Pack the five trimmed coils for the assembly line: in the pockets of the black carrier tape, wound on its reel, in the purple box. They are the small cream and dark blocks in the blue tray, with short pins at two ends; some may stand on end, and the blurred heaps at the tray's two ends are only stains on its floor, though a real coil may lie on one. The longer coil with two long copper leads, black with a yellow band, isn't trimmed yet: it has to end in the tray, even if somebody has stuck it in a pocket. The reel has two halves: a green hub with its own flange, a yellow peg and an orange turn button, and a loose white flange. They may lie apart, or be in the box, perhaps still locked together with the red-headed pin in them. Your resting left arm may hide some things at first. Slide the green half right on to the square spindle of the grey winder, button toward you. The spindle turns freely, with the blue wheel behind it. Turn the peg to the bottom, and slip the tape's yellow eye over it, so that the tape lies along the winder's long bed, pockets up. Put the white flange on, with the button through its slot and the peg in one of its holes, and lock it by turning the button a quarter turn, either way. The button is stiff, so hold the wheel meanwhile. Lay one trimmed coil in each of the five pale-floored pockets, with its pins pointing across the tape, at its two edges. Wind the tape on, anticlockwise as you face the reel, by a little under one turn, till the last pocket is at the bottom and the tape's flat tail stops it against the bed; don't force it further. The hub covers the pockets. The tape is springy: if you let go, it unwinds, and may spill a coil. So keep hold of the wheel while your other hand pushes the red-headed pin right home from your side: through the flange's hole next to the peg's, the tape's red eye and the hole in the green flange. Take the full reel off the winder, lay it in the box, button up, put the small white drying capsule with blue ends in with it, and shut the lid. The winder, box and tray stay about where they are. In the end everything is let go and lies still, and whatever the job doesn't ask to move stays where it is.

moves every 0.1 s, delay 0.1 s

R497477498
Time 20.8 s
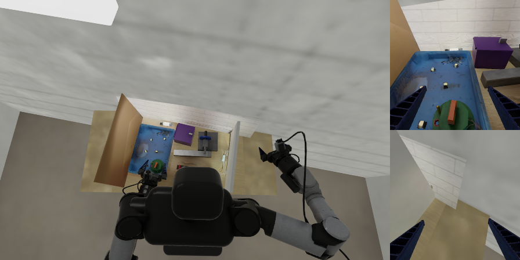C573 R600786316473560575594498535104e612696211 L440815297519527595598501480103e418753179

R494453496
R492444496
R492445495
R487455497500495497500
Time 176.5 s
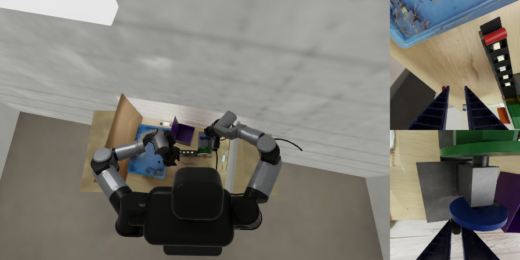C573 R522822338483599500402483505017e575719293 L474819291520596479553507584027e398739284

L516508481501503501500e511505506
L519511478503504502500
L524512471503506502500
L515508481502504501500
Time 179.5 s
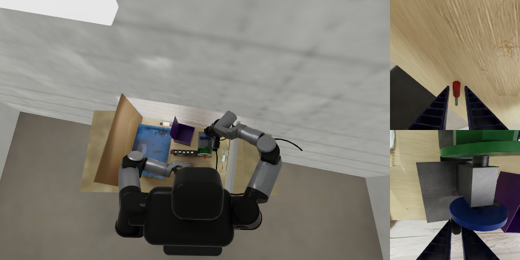C573 R522822338483599500402483505017e575719293 L495840263509599493559500580014e424759283

L501500499500500500486
L500500499500500500489
L500500499500500500489
L500500500500500500489
L500484499
L500468499
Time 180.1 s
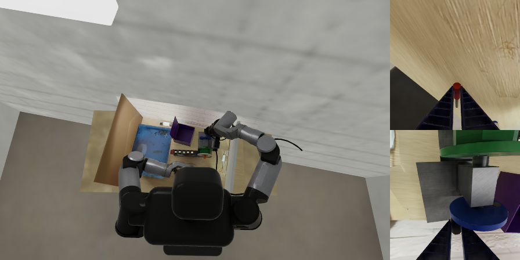C573 R522822338483599500402483505017e575719293 L495838263508599493559500581012e424758283

L503475502
L502491502
hold
hold
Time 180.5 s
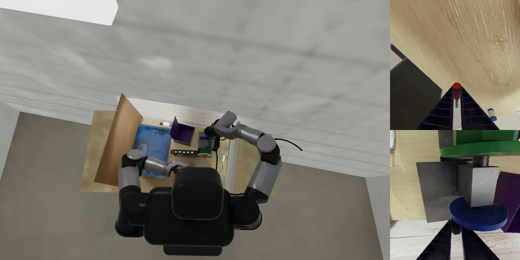C573 R522822338483599500402483505017e575719293 L496832263509599494559500580012e423757284

hold
L502499503498492497490
L504499505496485495490
L504499506495483494490
L505499506495482493490
L504499506495482494490
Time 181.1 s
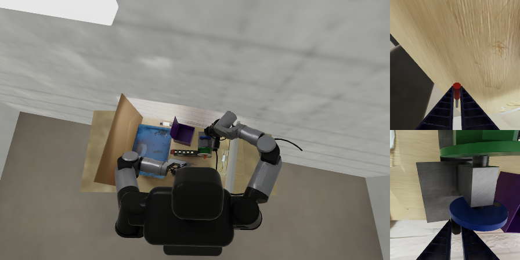C573 R522822338483599500402483505017e575719293 L497831266519598491539501592012e417758281

L503499505494482495490
L504499506494482495490
L503499505494482495490
L503499505494483495490
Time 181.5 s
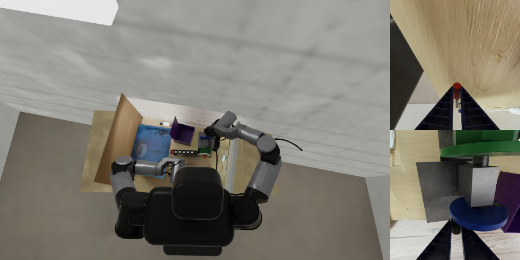C573 R522822338483599500402483505017e575719293 L499831268528595489513507599012e411760276

L503499505494483495490
L503500505494482495490
L503500505494482495490
L503499505493482495490
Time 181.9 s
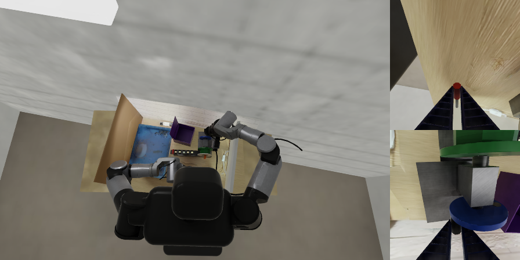C573 R522822338483599500402483505017e575719293 L500831270538592489489516598012e406762270

L503499505493482495490
L502500505493483496490
L502500504493483496490
L502500505493482495490
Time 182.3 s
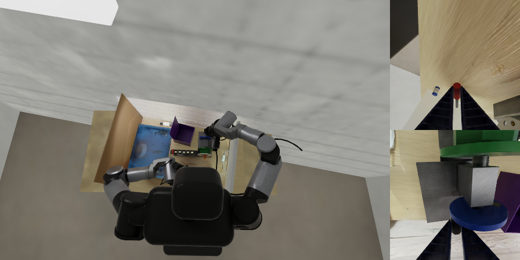C573 R522822338483599500402483505017e575719293 L501830273546588491466527590012e402764263

L502500505493482495490
L503499505493483496490
L503499505493483496490
L504499505493483495490
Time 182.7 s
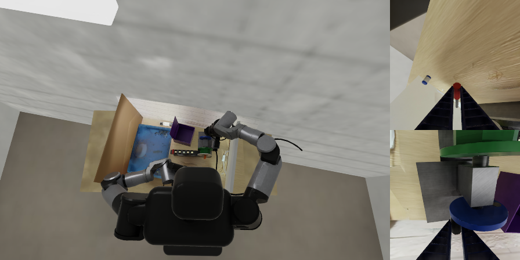C573 R522822338483599500402483505017e575719293 L502830275553585495446539575012e400766256

L504499505493483494490
L505499506493483494490
L504499506493483495490
L505499507492482495490
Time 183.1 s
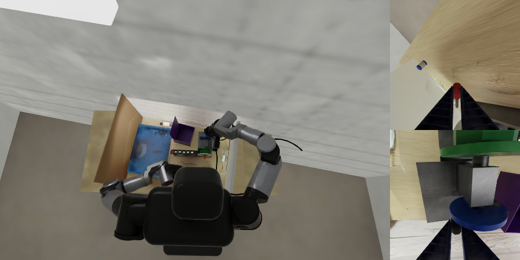C573 R522822338483599500402483505017e575719293 L504830278560580500433550555012e400769248

L506498507492483494490e507509475
L506498509493483493490
L505499510493482494490
L506498510493484494490
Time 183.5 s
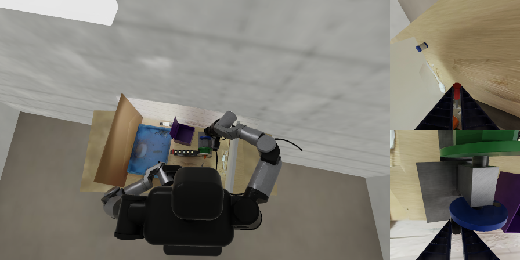C573 R522822338483599500402483505017e575719293 L506829281566575508427561531012e403772239

L506497509494487494490
L504499509496490496490
L503500507497492497490
L503499506497493497490e512506485
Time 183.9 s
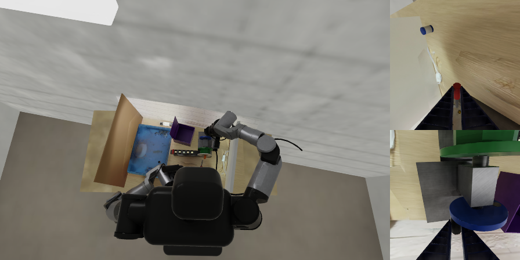C573 R522822338483599500402483505017e575719293 L508828285569571513427567515012e406775234

L503499505497493497490e513506483
L503499505497493497490
L502500505497493498490
L502500504498495498490
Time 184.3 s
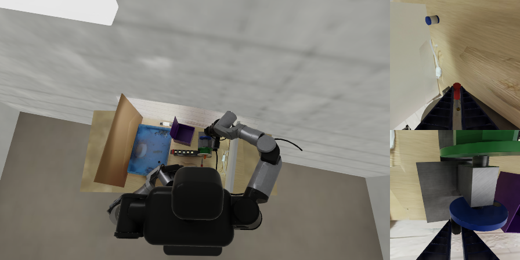C573 R522822338483599500402483505017e575719293 L509827287570569517429570505012e410776229

hold
Le506502493
Le506502494
hold
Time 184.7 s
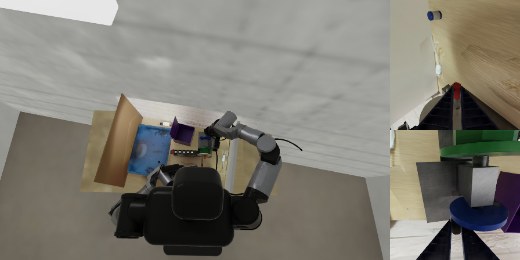C573 R522822338483599500402483505017e575719293 L510827287570569518430571504012e411777227

hold
hold
R499493500
R497486500
